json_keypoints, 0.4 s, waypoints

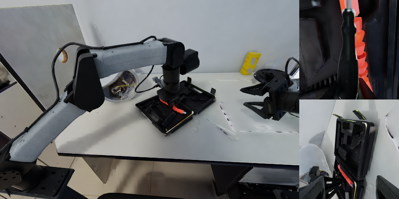R 271 -278 135, 75 50 -44, -25 -41 -88, 56. L 306 -30 54, 10 -9 -99, 56 -82 13, 19. Camera -86 6 413, 76 12 -64, 11 -99 -6
{"right": {"points": [181.2, -337.4, 187.9, 280.2, -262.3, 167.9, 261.1, -293.3, 101.2]}, "left": {"points": [293.8, -19.4, 172.5, 316.8, -46.5, 56.2, 295.0, -14.2, 51.0]}}

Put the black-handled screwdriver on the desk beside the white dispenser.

{"right": {"points": [181.2, -337.4, 187.8, 280.1, -262.4, 167.5, 261.1, -293.3, 101.3]}, "left": {"points": [269.1, 25.1, 217.6, 284.0, 4.7, 99.9, 277.1, 23.3, 97.5]}}
